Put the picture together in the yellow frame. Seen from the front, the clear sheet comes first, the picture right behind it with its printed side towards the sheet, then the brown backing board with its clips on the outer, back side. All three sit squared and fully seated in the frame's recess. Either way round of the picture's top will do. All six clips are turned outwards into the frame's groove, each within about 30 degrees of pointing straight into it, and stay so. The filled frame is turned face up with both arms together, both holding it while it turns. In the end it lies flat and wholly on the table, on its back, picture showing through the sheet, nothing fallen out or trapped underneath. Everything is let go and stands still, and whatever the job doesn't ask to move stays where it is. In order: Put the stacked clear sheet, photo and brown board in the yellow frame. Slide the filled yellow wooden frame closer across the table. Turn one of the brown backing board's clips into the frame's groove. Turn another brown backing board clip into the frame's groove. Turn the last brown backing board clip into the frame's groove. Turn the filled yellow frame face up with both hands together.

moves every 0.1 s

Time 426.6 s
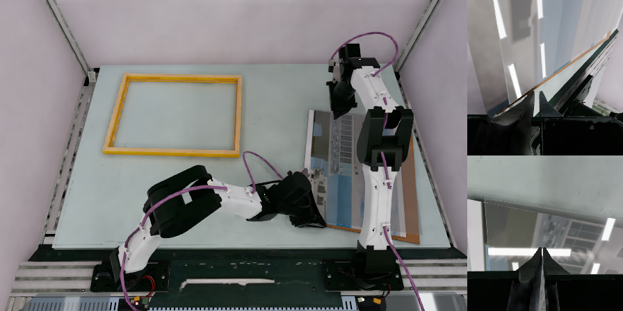C559 R582729422500596528600500502000 L560732333578561511562422495007

R534468472502503500500 L489467536499507499509
R533474471501502500500 L486470537499507499505
R532480468499501500500 L486472536499507500500
R522483476 L491476523499507499500
R523483475500501500500 L491480520499508499505
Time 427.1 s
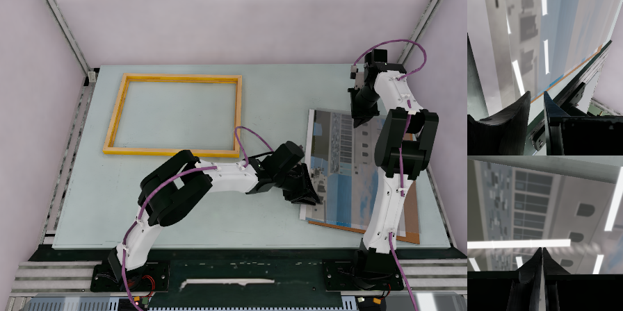C559 R595726412501597524600500497000 L556727348577564508564423495014

R523482473500501500500 L490485519498508500505
R527482466499501500500 L488487525497508501500
R523480475 L489489522497506501500
R525480474500501499500 L488490522497505501500
R524482473499501500500 L488491519497506501500
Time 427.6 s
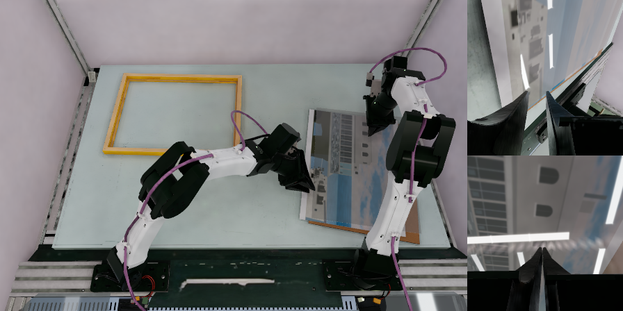C559 R604726402501598521600500494000 L553725357574567503567426494018

R527485465497501500500 L489489521497507501500
R522485471 L491489518498506500500
R523485468497501500500 L489489519498505500507
R521485466496500500500 L488490517497505500507
R525486460495500500500 L489489520497506500506
